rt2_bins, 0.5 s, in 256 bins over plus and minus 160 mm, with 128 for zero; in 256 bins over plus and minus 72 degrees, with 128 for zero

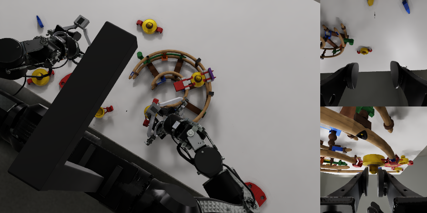R 211 33 88, 16 77 -62, -98 19 -2, 16. L 263 272 200, 57 -4 -82, 6 100 0, 63. Camera 38 -107 1193, 18 11 -98, 53 -85 0

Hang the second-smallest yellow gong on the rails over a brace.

0 133 111 129 129 127 128 255 128 128 128 128 128 128 61
